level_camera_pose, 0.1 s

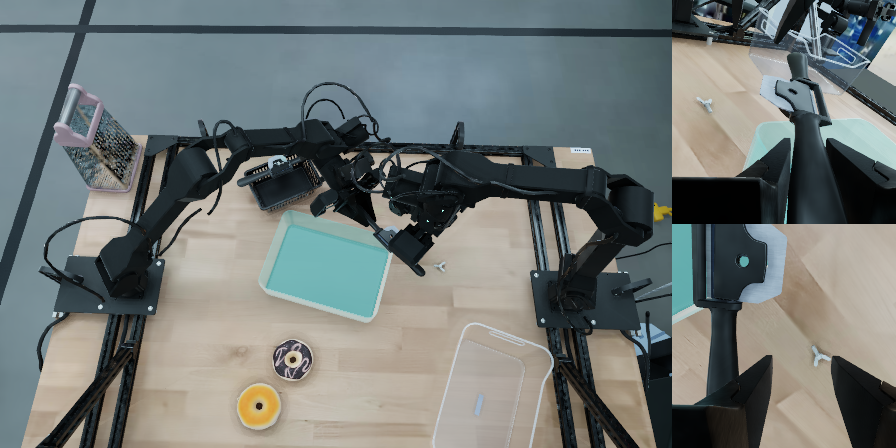R 181 894 375, -4 100 1, 67 2 74, 31. L 73 926 426, 56 20 -81, -71 -40 -59, 18. Camera 1029, 1 91 41, 100 -1 0
R545724344496600501567502574031 L518731356556520419429460441018

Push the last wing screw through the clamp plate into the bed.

R550726342494600501594505534030 L518731356556520419429460441000
